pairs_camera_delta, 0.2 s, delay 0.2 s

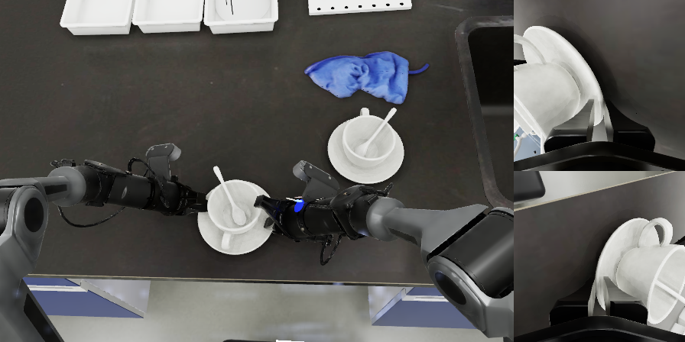R 31 102 871, -53 19 83, -78 -48 -39, 10. L -109 67 898, 69 20 69, -71 4 70, 11. Camera 853, -7 -43 -90

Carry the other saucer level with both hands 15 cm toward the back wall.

R: position x=-4 y=-10 z=-14 rotation rx=+0.6 ry=-0.9 rz=+0.4 grip=-7 | L: position x=+0 y=-9 z=-11 rotation rx=+0.5 ry=+0.0 rz=+0.0 grip=-11
